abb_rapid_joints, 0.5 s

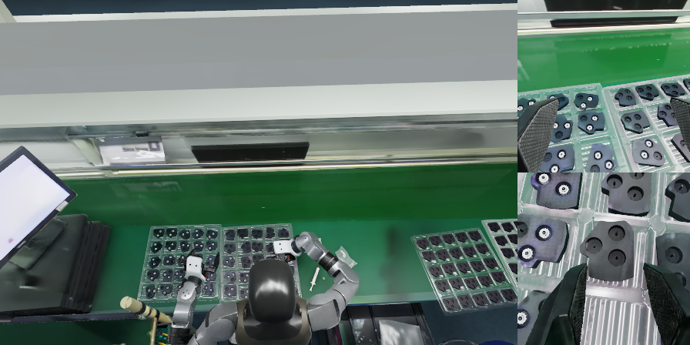R joints -44 -44 41 -2 11 24 66, 244 -41 19, -10 64 -76, 99 15 0, 39. L joints 37 44 37 -49 -60 26 -8, 234 219 147, 93 -24 -27, -23 -97 5, 82. Camera -128 38 1177, 56 -1 -83, -3 -100 -1
T_ROB_R: MoveAbsJ [-43.7,-43.8,41.3,-1.5,10.6,24.1,66.3], vmax, fine, tool0;
T_ROB_R: g_MoveTo 39.0;
T_ROB_L: MoveAbsJ [37.0,44.2,36.6,-49.2,-60.2,26.0,-7.8], vmax, fine, tool0;
T_ROB_L: g_MoveTo 82.2;

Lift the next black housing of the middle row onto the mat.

T_ROB_R: MoveAbsJ [-43.2,-43.6,41.9,-0.6,10.2,23.1,65.8], vmax, fine, tool0;
T_ROB_R: g_MoveTo 38.5;
